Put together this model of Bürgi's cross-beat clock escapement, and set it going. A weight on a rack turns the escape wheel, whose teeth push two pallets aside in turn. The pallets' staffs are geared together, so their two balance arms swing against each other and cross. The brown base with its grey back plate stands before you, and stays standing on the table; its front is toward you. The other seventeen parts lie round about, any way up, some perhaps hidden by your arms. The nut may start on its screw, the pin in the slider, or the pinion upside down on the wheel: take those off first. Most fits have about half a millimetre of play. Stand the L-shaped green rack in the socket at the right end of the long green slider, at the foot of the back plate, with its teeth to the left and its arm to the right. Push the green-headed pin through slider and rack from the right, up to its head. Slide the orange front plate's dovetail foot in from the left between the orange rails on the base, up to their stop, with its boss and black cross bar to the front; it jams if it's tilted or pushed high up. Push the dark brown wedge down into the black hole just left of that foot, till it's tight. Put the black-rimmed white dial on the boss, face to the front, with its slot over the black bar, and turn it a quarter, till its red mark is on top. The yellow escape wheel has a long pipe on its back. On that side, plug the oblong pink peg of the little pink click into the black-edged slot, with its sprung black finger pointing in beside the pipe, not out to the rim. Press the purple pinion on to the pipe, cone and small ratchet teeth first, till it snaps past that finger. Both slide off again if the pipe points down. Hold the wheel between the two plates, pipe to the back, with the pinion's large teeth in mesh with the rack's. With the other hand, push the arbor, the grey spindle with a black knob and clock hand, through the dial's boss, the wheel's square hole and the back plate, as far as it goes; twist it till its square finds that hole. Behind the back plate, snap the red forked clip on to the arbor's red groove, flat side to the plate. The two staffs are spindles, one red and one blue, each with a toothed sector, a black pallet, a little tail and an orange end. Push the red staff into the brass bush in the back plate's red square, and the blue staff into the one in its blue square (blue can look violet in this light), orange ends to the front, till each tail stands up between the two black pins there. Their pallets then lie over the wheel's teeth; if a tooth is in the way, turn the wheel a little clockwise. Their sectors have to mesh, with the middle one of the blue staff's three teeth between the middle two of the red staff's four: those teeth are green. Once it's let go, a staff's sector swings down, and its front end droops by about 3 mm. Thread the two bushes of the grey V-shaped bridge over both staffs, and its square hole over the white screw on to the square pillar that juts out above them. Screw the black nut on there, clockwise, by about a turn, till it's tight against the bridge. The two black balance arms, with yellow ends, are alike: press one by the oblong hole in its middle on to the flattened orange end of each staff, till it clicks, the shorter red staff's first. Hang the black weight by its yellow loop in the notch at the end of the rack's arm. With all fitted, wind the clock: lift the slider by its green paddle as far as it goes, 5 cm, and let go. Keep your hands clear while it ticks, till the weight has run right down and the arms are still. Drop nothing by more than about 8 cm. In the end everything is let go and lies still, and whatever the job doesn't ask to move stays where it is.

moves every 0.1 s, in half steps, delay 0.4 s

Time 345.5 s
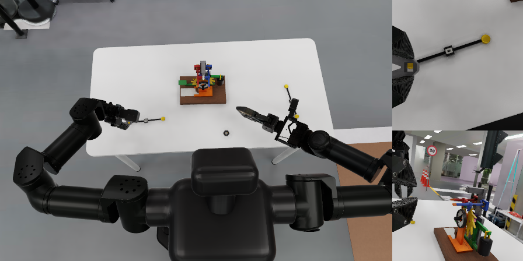C572 R538758355415516549523597509017e642701268 L420795354517598513482516403026e383698270

L566474519513476477490
L564476516513476477490
L561476513514476479490
L560476514514476479490
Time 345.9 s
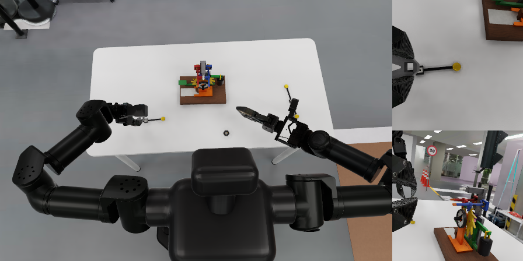C572 R538758355415516549523597509017e642701268 L437790359531591527507526404026e383698270

L560476514514478476490
L558476513514478476490
L559476510513478477490
L560476511515478478490
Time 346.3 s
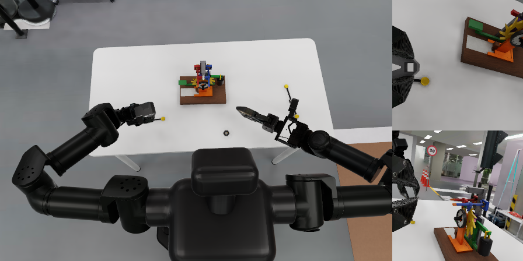C572 R538758355415516549523597509017e642701268 L450785362539582542530532410026e383698269

L558476513515478478490
L556480507514478476490
L556480507514478476490e510538500
L557482504513478477490e514548502
